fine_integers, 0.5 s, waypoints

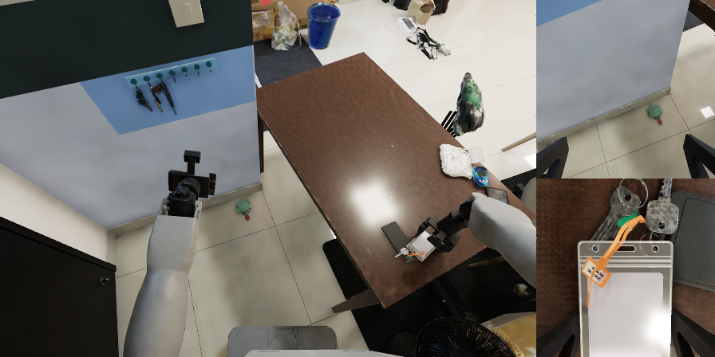R 431 -493 14, -25 32 -91, 79 61 0, 67. L 595 292 214, 78 9 -62, -2 -98 -17, 89. Base. Camera 161 58 941, 50 0 -86, 0 -100 -1
43135,-49263,1446,-12187,-24718,-2579,6713,59534,29228,21442,-26987,1447,-12874,8882,0,0,0

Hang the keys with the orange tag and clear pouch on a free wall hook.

43152,-48867,1798,-12121,-24770,-2589,6096,59534,29232,21442,-26986,1445,-12874,8882,0,0,5
